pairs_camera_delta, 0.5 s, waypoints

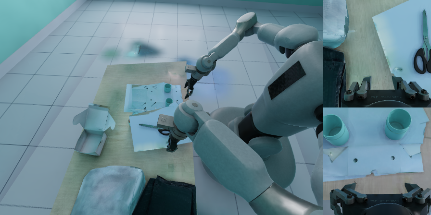R 173 -106 1100, -27 53 81, 6 -83 56, 100. L 34 186 708, -18 53 83, 19 -81 56, 43. Camera 877, 0 -56 -83

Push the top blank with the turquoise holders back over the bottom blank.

R: position x=-14 y=+21 z=+18 rotation rx=+0.0 ry=-0.8 rz=-1.3 grip=-1 | L: grip=+1
